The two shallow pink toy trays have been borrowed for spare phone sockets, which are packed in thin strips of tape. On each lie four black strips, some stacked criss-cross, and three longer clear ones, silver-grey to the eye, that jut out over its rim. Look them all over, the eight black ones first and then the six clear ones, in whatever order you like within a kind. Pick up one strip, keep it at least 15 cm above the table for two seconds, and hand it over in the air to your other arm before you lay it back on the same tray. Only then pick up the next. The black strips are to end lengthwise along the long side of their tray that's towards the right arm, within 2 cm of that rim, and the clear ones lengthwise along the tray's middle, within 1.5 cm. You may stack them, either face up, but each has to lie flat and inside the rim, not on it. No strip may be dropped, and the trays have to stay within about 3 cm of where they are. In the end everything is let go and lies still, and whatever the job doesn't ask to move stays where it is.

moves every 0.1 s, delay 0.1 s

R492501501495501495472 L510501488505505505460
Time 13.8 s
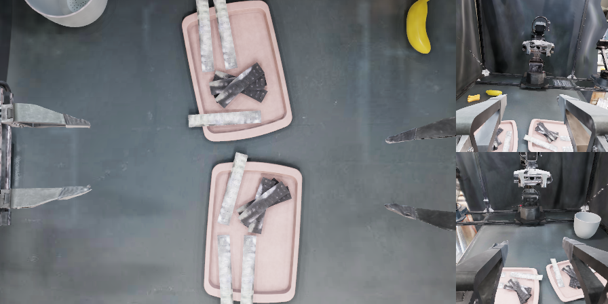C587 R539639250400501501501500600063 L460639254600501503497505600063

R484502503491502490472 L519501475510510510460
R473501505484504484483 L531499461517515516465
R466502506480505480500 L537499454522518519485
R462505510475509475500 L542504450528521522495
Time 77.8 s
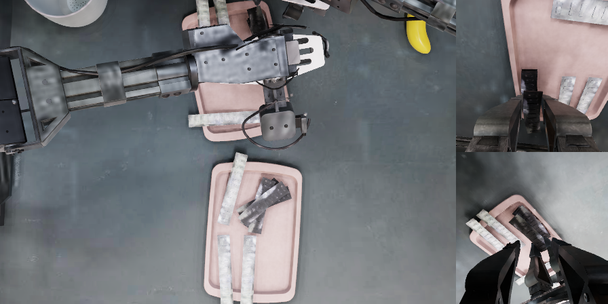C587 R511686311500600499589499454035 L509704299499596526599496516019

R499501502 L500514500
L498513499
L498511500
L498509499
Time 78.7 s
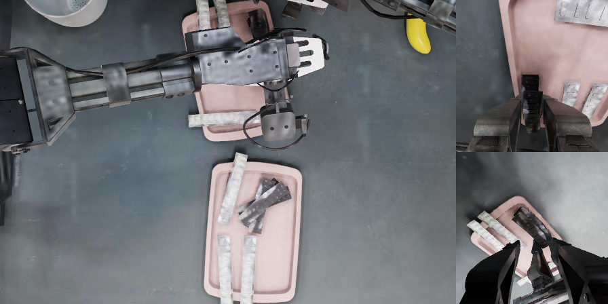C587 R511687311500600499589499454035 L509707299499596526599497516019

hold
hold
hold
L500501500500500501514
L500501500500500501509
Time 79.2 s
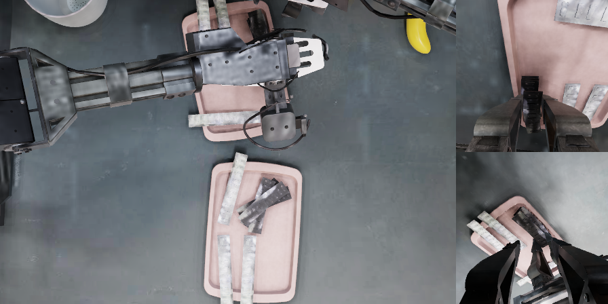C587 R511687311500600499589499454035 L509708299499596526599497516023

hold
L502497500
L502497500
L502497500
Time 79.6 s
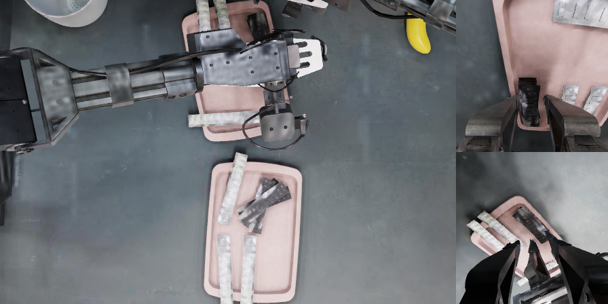C587 R511687311500600499589499454035 L508708299497596526599498516029

L502498500
L501494499
L501491498
L500485496
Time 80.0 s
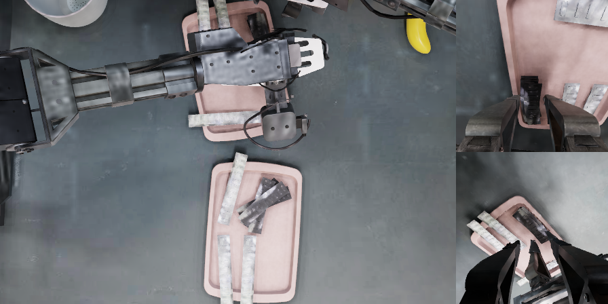C587 R511687311500600499589499454035 L508707299497596526599498516029

L501478493
L502472481
L503467470
R501501494500501500500 L502466456500503498518
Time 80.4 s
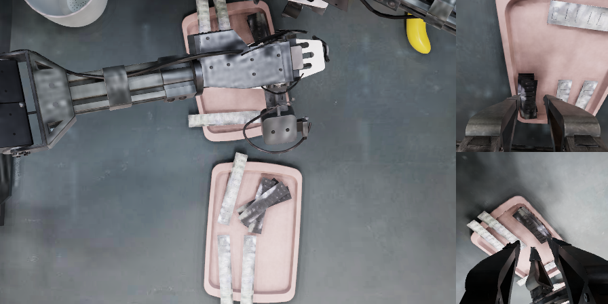C587 R511687311500600499589499454035 L508702295496596527599500517029

R501503487500503500500 L500467447500503498518
R502506470500505500500 L497467438500503499511
R502506456501507500500 L495468432500503500500
R502508440501508501500 L494467428500504501500
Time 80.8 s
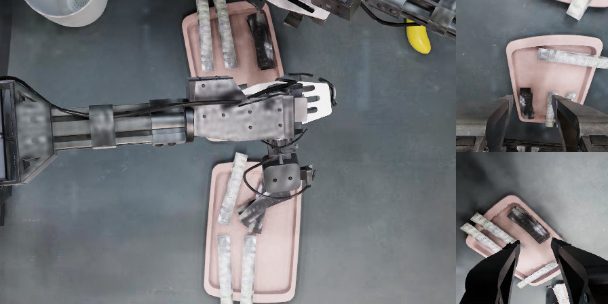C587 R512689305501600499585499447035 L508692275497596527599499514046

R503511431500509500500 L495465426499504500500
R505513425500511500500 L497462427499503499500
R506515422500512500500 L497461429499503499500
R507517421501512500500 L497464434499503499500
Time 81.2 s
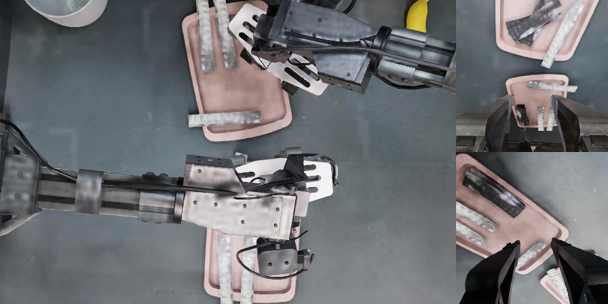C587 R512694281500600499575499434035 L507681250497596527599500511046

R507517422500511500500 L496469438
R508517427500510500500 L497479448500502501500
R508515433500510499500 L497483456
R508513445500508499500 L498489471
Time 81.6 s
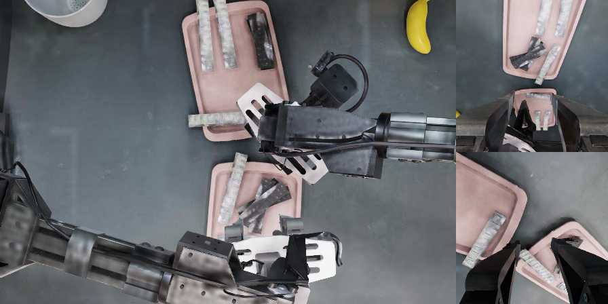C587 R513700256499600500563500423035 L506672230498596527600500509046

R508512454500506499500 L499494482500501500500
R507508470500503499500 L500498491
R507506483 L500500496
R506505493 L499501498
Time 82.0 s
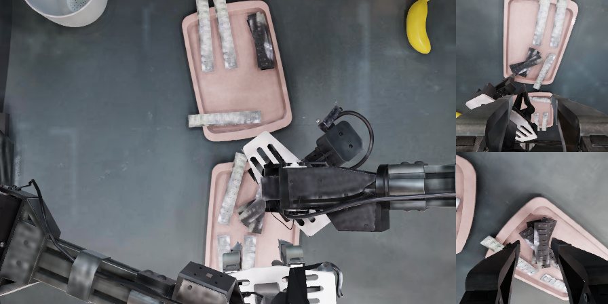C587 R513702244499600500559501419035 L506670226498596527600500508046

R506504496 L500500498
R506504497 L500500498
R506504497 L499501498
R506504497 L500501498
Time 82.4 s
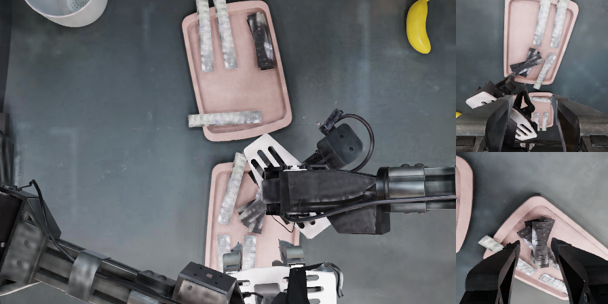C587 R513702244499600500559501419035 L506670226498596527600499508046

R506504497 L499501498
R505503497
R503502498
R502501499
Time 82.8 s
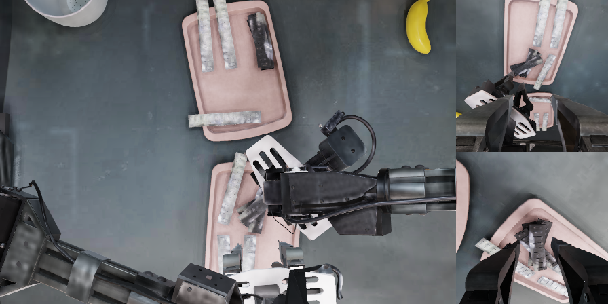C587 R515702243500600500559500419035 L506670226499596527600499508046

hold
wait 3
R499503500
R497506499
R497512499
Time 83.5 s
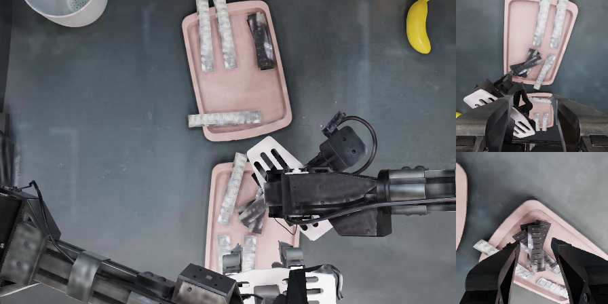C587 R515703243500600500559500419035 L506670226499596527600499508046

R498516498
R498515499
R499513500
R500509500
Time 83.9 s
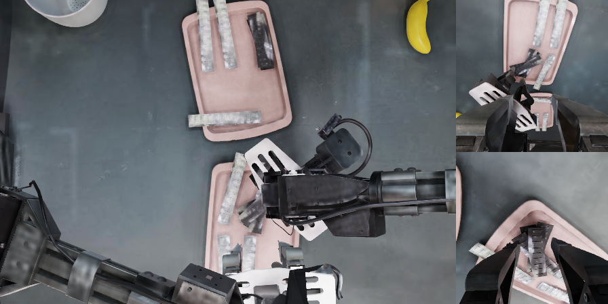C587 R514707242500600500559500419035 L506670226498596527600499508046

R500506500
R500503500
R501503500
R501503500
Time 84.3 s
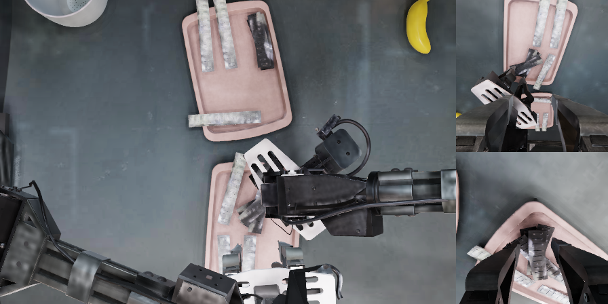C587 R514708242500600500559500419035 L506670226498596527600499508046

hold
hold
hold
hold
R499500500501501500480
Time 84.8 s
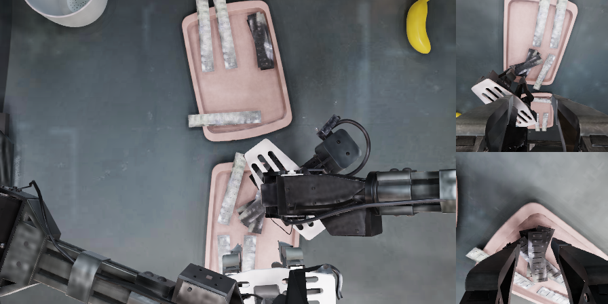C587 R514708243500600500559500419035 L506670226498596527600499508046

R500500500501501500480
R499500500500500500489
R500499499500500500494
R499499499500500500494
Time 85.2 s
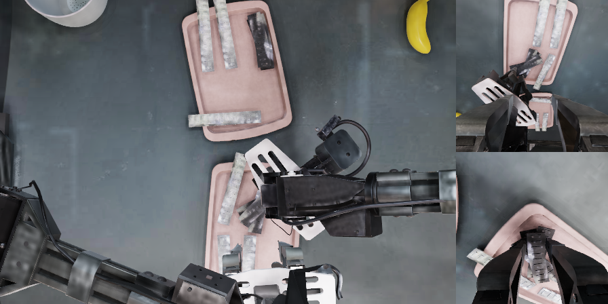C587 R514708243500600501559500419021 L506670226498596527600499508046

R499499499500500500494
R500494499500500500504
R499489500
R497475504500495501500
R493461510499491502500
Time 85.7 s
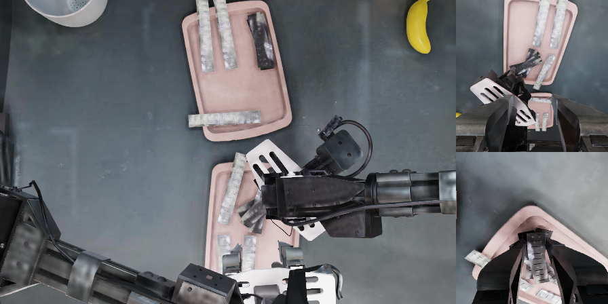C587 R515707242503600501560499420021 L506670226498596527600499508046

R488445524499477502500
R484437537500467502500
R481433548500460503500 L501501503
R480433552500456503500 L500501505
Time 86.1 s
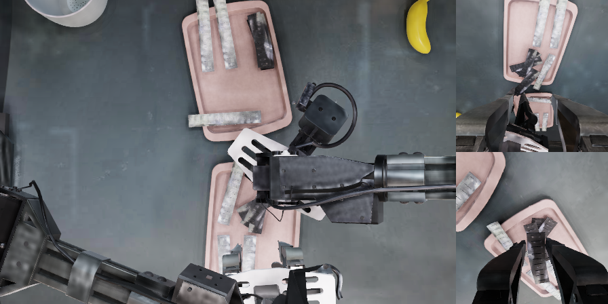C587 R511689251503600500587497451021 L506670226498596527600500508046

R482440549500460503500 L500502518
R485447543500465503500 L501501531
R490466529500479502500 L502497544
R493480517500490501500 L502496551
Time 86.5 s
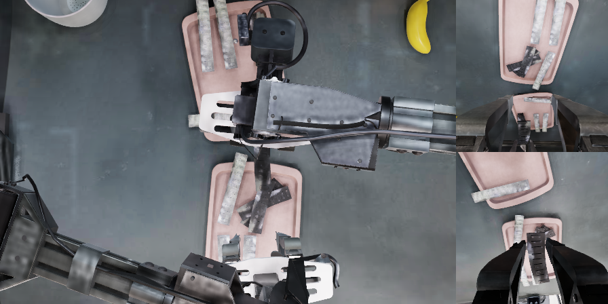C587 R507672265501600500600499495021 L505674232497596527600502507046

R496491508500497501500 L502494545
R496494504 L501494536
R497495504 L501493528
R497496505 L501492525
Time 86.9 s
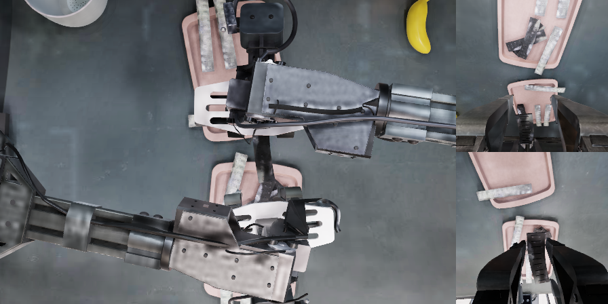C587 R507671266502600499600498498021 L506674245496596527600501508046

R497496505 L501492524
R497496505 L500492524
R498497504 L500492520
R498497503 L500491516
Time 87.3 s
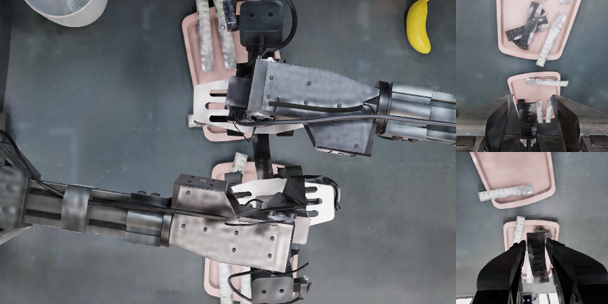C587 R506670267501600499600499497021 L506674251497596527600501508046

R499498502 L500492510
L500491507
L501492505
L500492505
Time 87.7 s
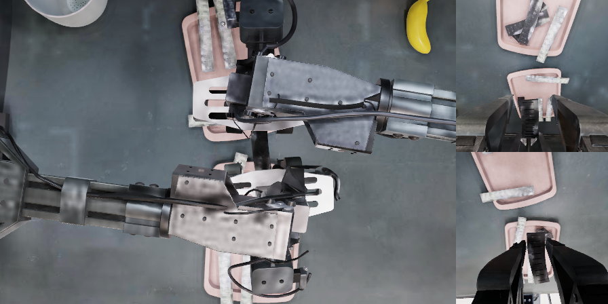C587 R506670268501600500600499497021 L506674252497596527600501508046

L500492505
L500492505
L500494504
L500497503
L500499502
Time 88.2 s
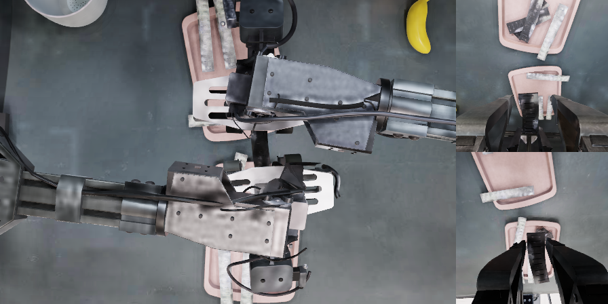C587 R506670268501600500600499497021 L506673254498596527600500508046

hold
hold
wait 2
L500500500500500500468
L501500500500500500468
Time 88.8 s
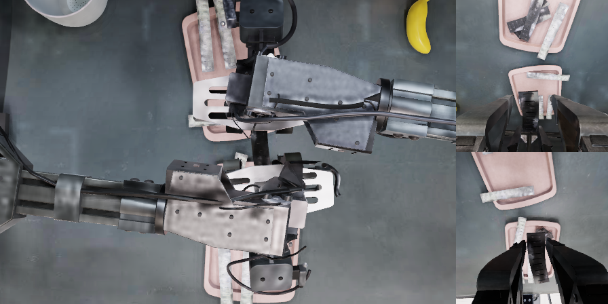C587 R506670268501600500600499497021 L506672254498596527600500508034

L501500500500500500481
hold
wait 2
L500500500500500501506
hold
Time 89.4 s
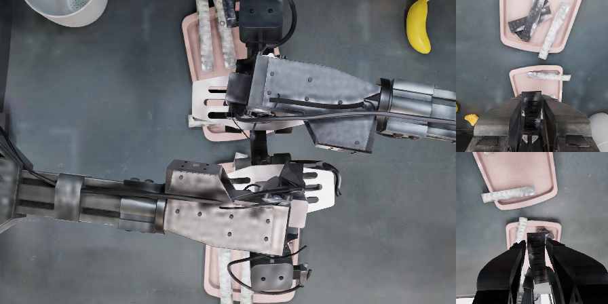C587 R506670268500600500600500497021 L506672254498596527600499508019

hold
L500502500
L500503500
L500503500
L500503500
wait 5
R500501499500500500522
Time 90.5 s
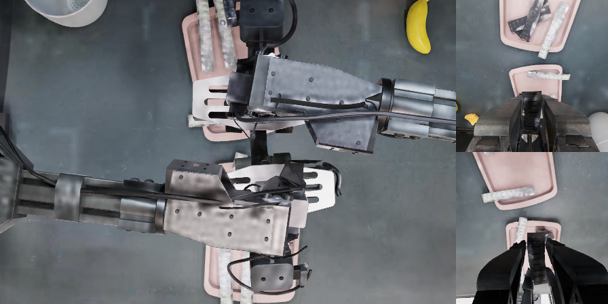C587 R506670268500600500600500497021 L506672254498596527600500508019

R500501499500500500522
R499501500500500501514
hold
hold
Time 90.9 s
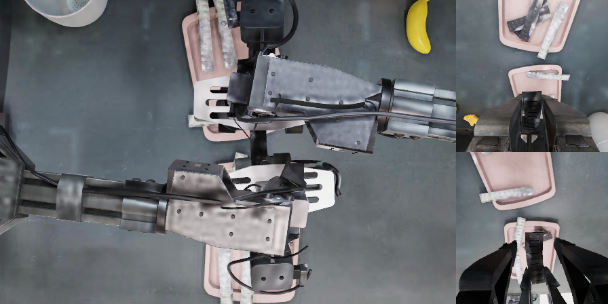C587 R506670268501600500600499498042 L506672254498596527600500508019

hold
hold
R499498500
R500497499 L500501500
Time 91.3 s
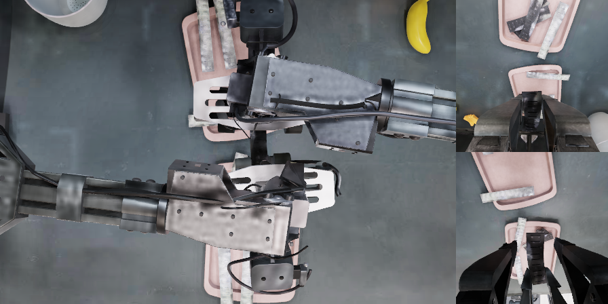C587 R506670268501600500600499498042 L506672254497596527600500508019

R500494503 L500505497
R499490507 L500510495
R500498510 L504520483500502497500
R500506514 L506527471500503494500
R502526511 L510534454500505491500
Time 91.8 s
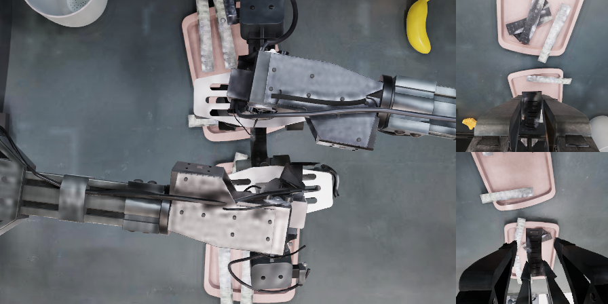C587 R506670270500600500600500498042 L507679251500596527600498507019

R505541507 L513536442500507489500
R506552503500501500492 L515539436500508487500
R507557502500500500492 L515544435500508487500
R507552502500501499495 L514543441500508489500
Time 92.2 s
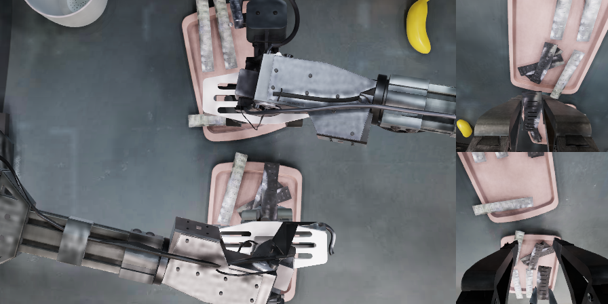C587 R508685271499600500600501498035 L512693231516595526599484499019

R506546502 L512540447500507490500
R505530503 L508532463500504493500
R503518503 L506525475500503495500
R502509503 L503518488500501497500
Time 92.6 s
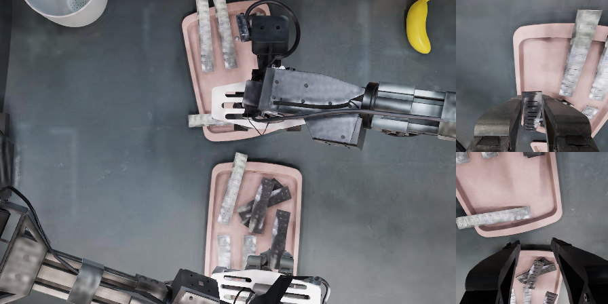C587 R509695270499600500600501498035 L515704217526593525597475493019

R502507503 L502515494
R502506503 L500512497
R502505503 L500511497
R502505503 L500507497
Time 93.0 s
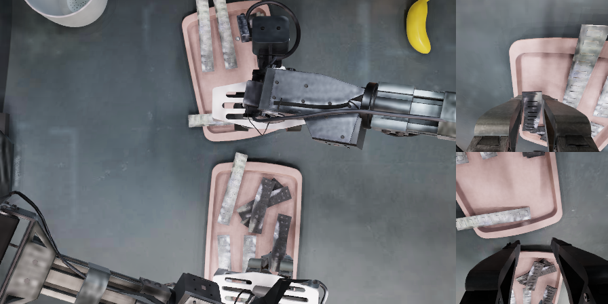C587 R509696271499600500600501498035 L515709217527593525596474492019

R501504502 L500504497
R500503501 L500501497
L500501497
L500501497
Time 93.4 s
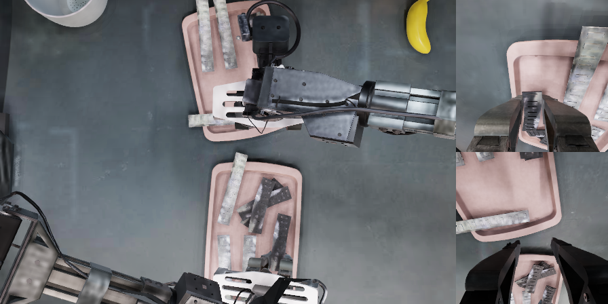C587 R510697271500600500600500497035 L515710217527593525596474492019

L500501497
L500501497
L499500497
L500500498
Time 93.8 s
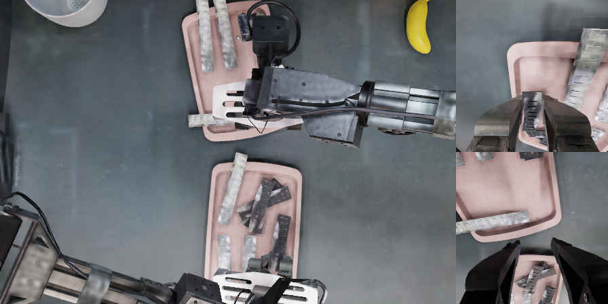C587 R510697271501600500600499497035 L515710216527593525596474493019

hold
hold
hold
L500499500500500500514
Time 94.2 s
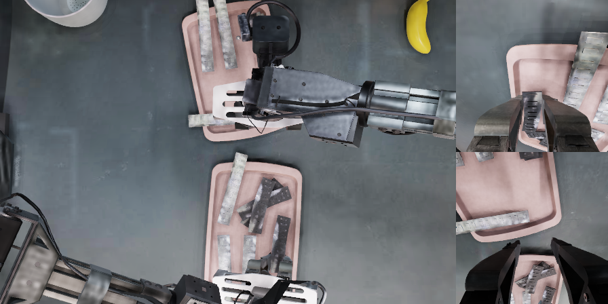C587 R510697271501600500600499497035 L515710216527593525596474492019

L500499500500500500509
hold
hold
hold
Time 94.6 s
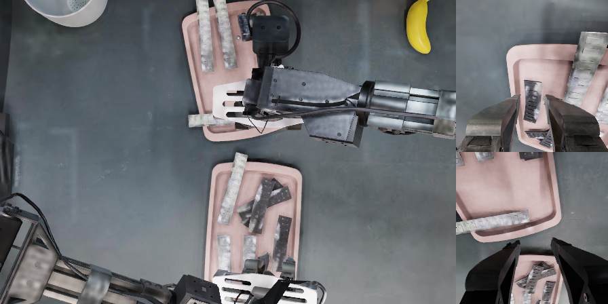C587 R510697271501600500600499497035 L515710216527593525596474492028

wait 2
R501501494 L500495499
R501502488 L499491499
R503505473500498500500 L497480499500501501500
R504506460 L495469499
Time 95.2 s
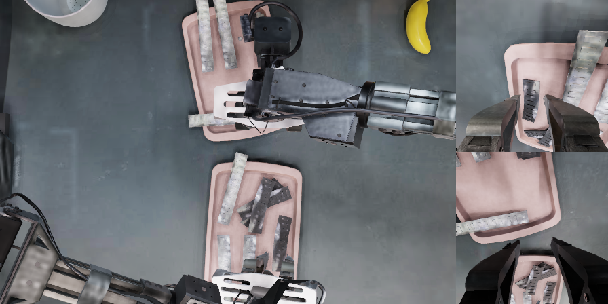C587 R510699269501600500600499495035 L514710216525593526597476493028

R504506450500497501500 L492447504499501504500
R504504446500497502500 L489431510499502508500
R505504449500497501500 L486422518500502511519
R505503451500497501500 L485420525500501513519
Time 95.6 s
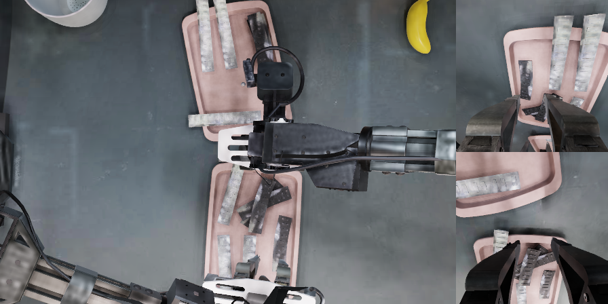C587 R512703252502600500600498497035 L509692218516595526599487489035

R504503462 L486428525500500511511
R503501472 L487438522500500510500
R502499484 L493459513499500505500
R502498492 L497478506
